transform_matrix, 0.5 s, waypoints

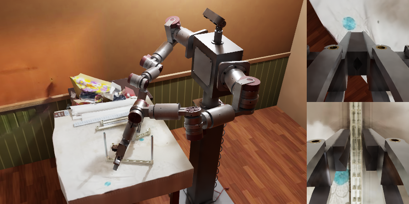R 465 5 24, 29 13 -95, 23 -97 -6, 14. L 638 299 118, 27 -16 -95, -59 -81 -3, 0. Camera 868 1472 1321, -28 -77 -56, -94 34 0
right matrix: 0.927 0.233 0.292 0.465 0.203 -0.970 0.131 0.005 0.314 -0.063 -0.947 0.024; gripper: 0.014
left matrix: 0.759 -0.592 0.273 0.638 -0.569 -0.806 -0.164 0.299 0.317 -0.031 -0.948 0.118; gripper: 0.000

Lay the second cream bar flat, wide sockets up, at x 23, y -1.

right matrix: 0.927 0.236 0.291 0.465 0.206 -0.970 0.128 0.005 0.313 -0.059 -0.948 0.023; gripper: 0.034
left matrix: 0.759 -0.592 0.271 0.638 -0.569 -0.805 -0.167 0.299 0.317 -0.028 -0.948 0.118
